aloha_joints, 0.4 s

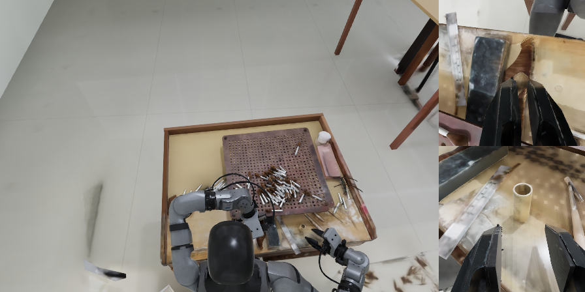R joints 32 -51 -38 3 43 -2 78, 164 -299 28, 62 65 -44, 72 -70 -1, 36. L joints -116 31 -88 -4 -41 -1 -63, 162 -92 79, -35 -35 -87, -27 93 -26, 9. Camera -111 25 1011, 57 2 -82, 1 -100 -2
[-2.025, 0.539, -1.532, -0.069, -0.716, -0.012, -1.108, 0.11, 0.563, -0.897, -0.671, 0.054, 0.748, -0.032, 1.359, 0.45]

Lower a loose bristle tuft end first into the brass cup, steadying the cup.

[-1.939, 0.572, -1.461, -0.153, -0.874, 0.260, -0.914, 0.07, 0.570, -0.901, -0.668, 0.041, 0.772, -0.042, 1.344, 0.45]
